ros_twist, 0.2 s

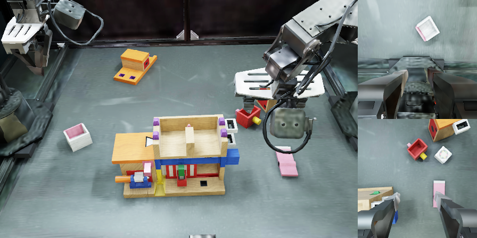R -87 -154 151, 31 2 -95, -3 -100 -3, 56. L -5 318 211, 0 0 -100, -100 0 0, 26. Camera -562 8 586, 72 3 -70, 1 -100 -3

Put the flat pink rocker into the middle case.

right_twist: {linear: {x: -0.027, y: -0.096, z: -0.076}, angular: {x: -0.02, y: 0.46, z: -0.01}}
right_gripper: {position: 0.056}
left_twist: {linear: {x: 0.000, y: 0.000, z: 0.000}, angular: {x: 0.00, y: 0.00, z: 0.00}}
left_gripper: {position: 0.026}
